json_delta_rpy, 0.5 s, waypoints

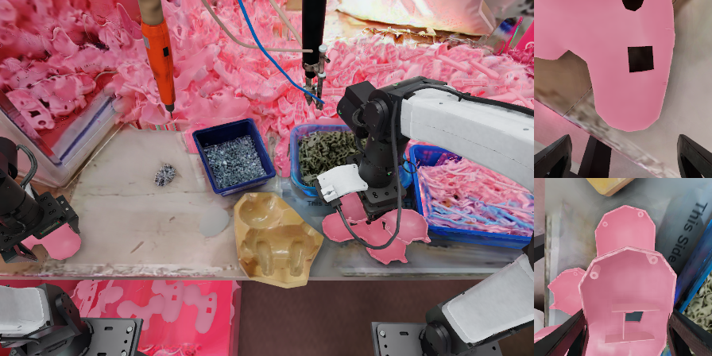R 236 -204 95, -3 -4 -100, 96 29 -4, 64. L 167 392 49, -5 -2 -100, 71 -71 -2, 81. Camera -93 -26 648, 57 1 -82, 2 -100 -1

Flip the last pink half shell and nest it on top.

{"right": {"position": {"x": -9.1, "y": 17.9, "z": -23.6}, "rotation": {"roll": 0.3, "pitch": -1.4, "yaw": -1.6}, "grip": 0.59}, "left": {"position": {"x": 9.3, "y": 4.9, "z": -29.7}, "rotation": {"roll": 1.2, "pitch": -2.2, "yaw": 0.0}, "grip": 0.84}}
